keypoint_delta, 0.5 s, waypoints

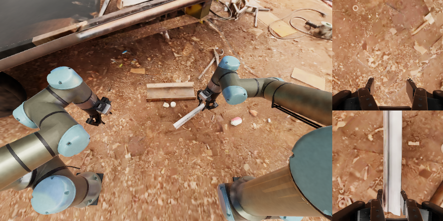R 212 699 366, -15 98 -12, -62 0 78, 31. L -309 616 261, 0 100 0, -35 0 -93, 56. Camera 759, 0 90 44, 100 0 0

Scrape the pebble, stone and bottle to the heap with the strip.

R621501547508498511533498443 L500500500499500496502500504
